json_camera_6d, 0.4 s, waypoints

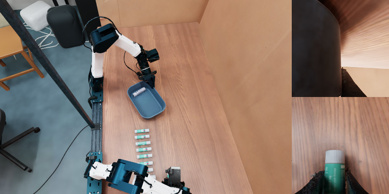R 118 405 929, 0 -5 100, 100 3 1, 22. L 42 -62 1164, 35 91 23, 82 -42 38, 4. Camera 1034, -1 -50 -87
{"right": {"position": [0.118, 0.405, 0.929], "rotation": [0.025, -0.998, -0.051, 1.000, 0.025, 0.005], "gripper": 0.022}, "left": {"position": [0.042, -0.062, 1.164], "rotation": [-0.446, -0.054, 0.893, 0.822, -0.420, 0.385], "gripper": 0.004}}

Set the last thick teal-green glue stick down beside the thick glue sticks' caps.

{"right": {"position": [0.116, 0.400, 0.937], "rotation": [0.016, -0.996, -0.091, 1.000, 0.016, 0.001], "gripper": 0.017}, "left": {"position": [0.039, -0.060, 1.167], "rotation": [-0.456, -0.066, 0.887, 0.822, -0.413, 0.392], "gripper": 0.000}}
